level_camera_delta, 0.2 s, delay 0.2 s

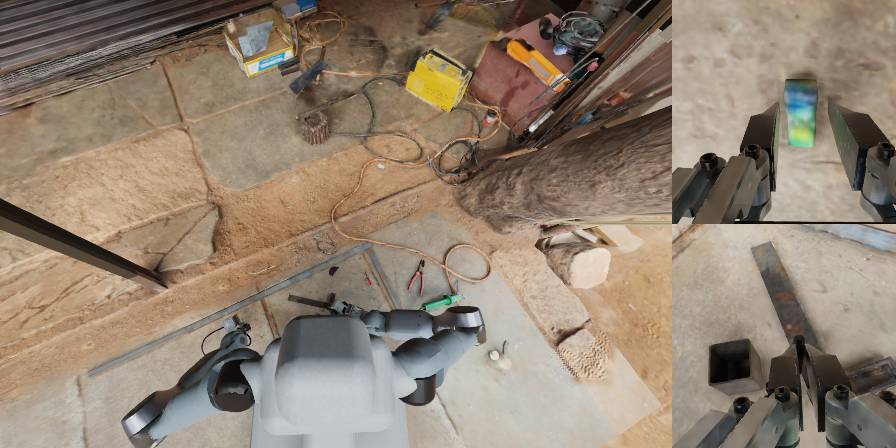R -24 1446 220, -66 68 32, 49 6 87, 7. L -421 1510 138, -17 94 30, 86 0 51, 30. Camera 1528, 1 91 41, 100 -1 0

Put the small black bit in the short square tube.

R495500493505492501493 L498480500500500500501
